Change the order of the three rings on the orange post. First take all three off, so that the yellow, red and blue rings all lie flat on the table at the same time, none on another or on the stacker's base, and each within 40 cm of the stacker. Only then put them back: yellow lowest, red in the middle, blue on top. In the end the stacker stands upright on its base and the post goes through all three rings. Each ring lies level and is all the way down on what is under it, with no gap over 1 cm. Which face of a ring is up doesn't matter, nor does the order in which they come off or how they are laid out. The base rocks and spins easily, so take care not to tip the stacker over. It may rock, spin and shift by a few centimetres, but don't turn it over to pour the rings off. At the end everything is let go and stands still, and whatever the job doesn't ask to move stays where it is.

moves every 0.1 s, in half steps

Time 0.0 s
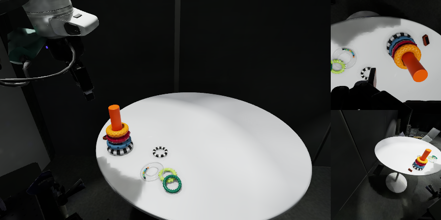C528 R441552376504597526443481580088e349464282

R506508502500508506500
R511516506499514515500
R520528509498524525500
R530536516498532533500
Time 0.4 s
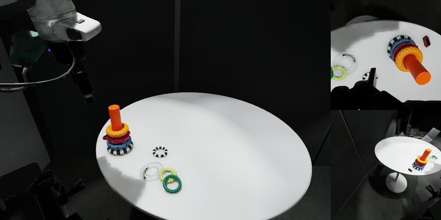C528 R441554375501597525447479582088e350463283

R540538519498538539500
R545540523497540543500
R547540524494540544500
R545540523494540544500
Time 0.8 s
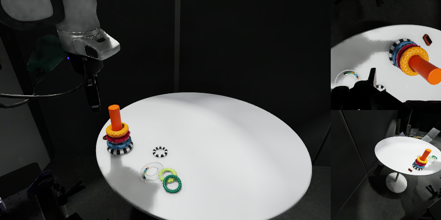C528 R445561377488596525471472591088e362457293

R543538524494538544500
R543538524496540545500
R543536524496540545500
R543536524496540545500
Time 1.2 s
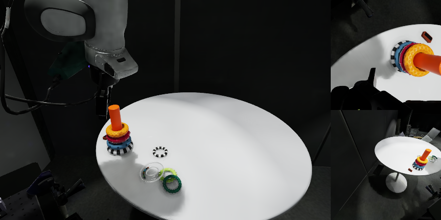C528 R450568380474593527495470595088e376454304

R543536524496540545500
R543536524496540545500
R543536524496538545500
R543536524496538545500
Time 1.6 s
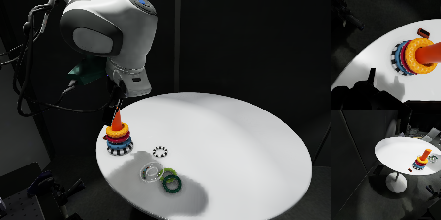C528 R454575382462587532519474595088e388454313

R544536527498540546500
R544536527498540546500
R544536525498540546500
R546536526497540543500
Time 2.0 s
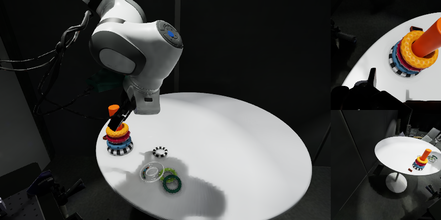C528 R459581384453579539542481589088e400458321

R546536526497540543500
R546534527497540543500
R538530527498538544500
R534526526499536542500
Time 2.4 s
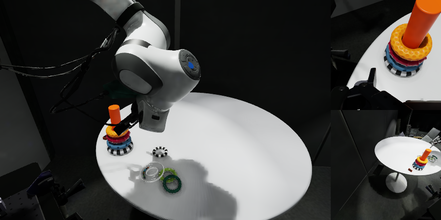C528 R463587387447570547561493579088e411463328

R517530531500526532500
R505532535500516521500
R494530538500508513500
R492524537501506509500
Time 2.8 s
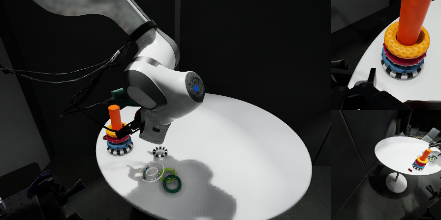C528 R463593390444565551567499574088e417466331

R495520536501504504500
R498516531
R500514527
R500512525
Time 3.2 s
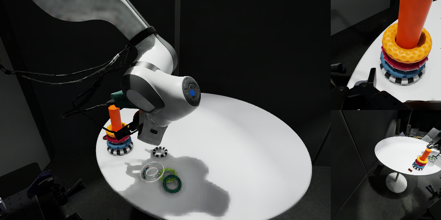C528 R461596392443565551567500574088e418468333

R498512525
R497512522
R495512522
R498508518
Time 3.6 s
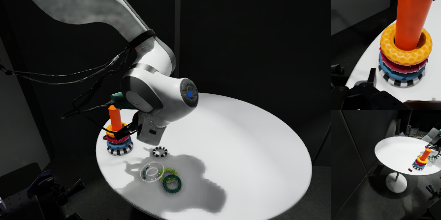C528 R460598394443565551567500574088e418468334

R499506515
R501502511
R503500511
R503500511
R503500511
R503500511
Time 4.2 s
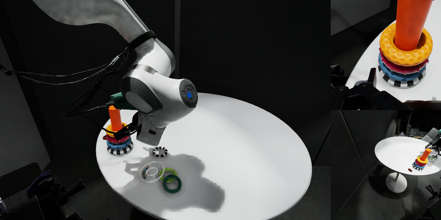C528 R460598394443565551567501574088e418469335

R503500511
R501500509
R501500504
hold
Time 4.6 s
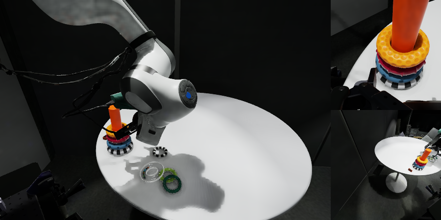C528 R460598396444564552568500573088e418469335

hold
hold
R486512510
R473524519
R473524519
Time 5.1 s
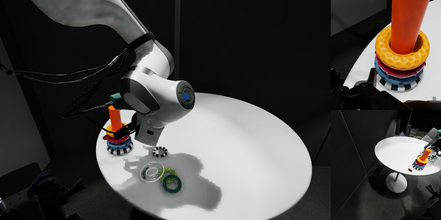C528 R459599397444564553569500573088e418469335

R470526520
R473522519
R475520517
R481514513
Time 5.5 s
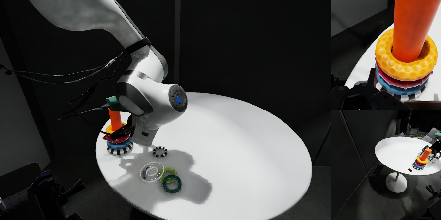C528 R454603401444564552569501573088e418470337

R484510510
R486508510
R487506508
R486506510
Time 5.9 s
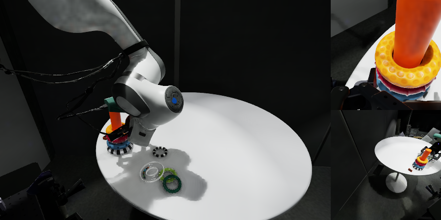C528 R452604402444564552569501573088e418470338

R486504510
R486504512
R489502507
R492502504
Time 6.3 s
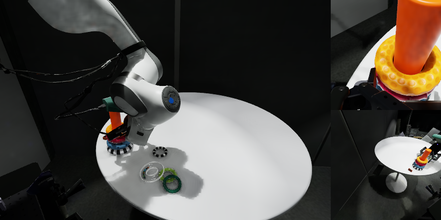C528 R451605404444564552569501573088e418470339

hold
hold
hold
R498498499503498499460
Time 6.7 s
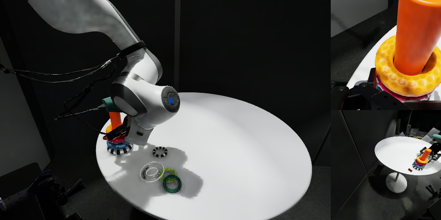C528 R450605404444564552568501573087e418470339

R498498499503500499460
R498498499502500501460
R498498499500500500460
R499498497500500500460
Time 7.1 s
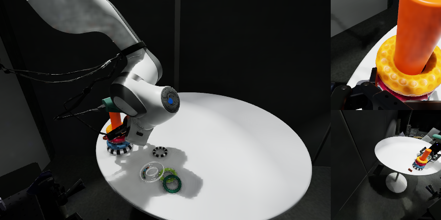C528 R450605404444564552569500573085e418470339

R499498497500500500460
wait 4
R496476494
R493454489
R491414489
R492378487
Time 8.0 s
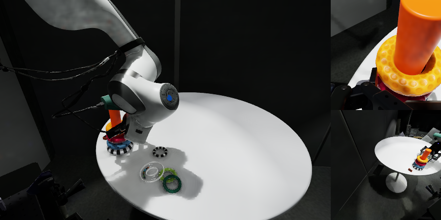C528 R450601404445564553569499573085e415468337

R490348484
R489332482
R488352479
R485380476
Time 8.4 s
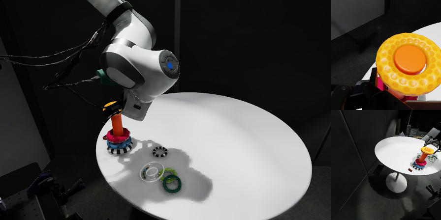C528 R451580405446564554569497572085e406461328

R485428476495498503490
R485464476494498504490
R487486477494496506490
R490494480494496506490
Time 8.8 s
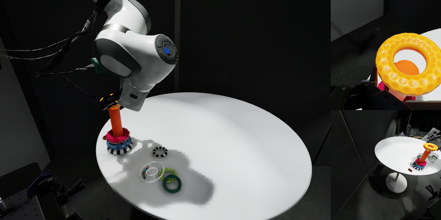C528 R450574405446564555569497572085e401458325

R494494481494496504490
R495494482494496504490
R495492482494496504490
R495492482494496504490
R497492482494496504490
R497492482494496504490
R497492482494496504490
R497492482494496504490
R497492482494496504490
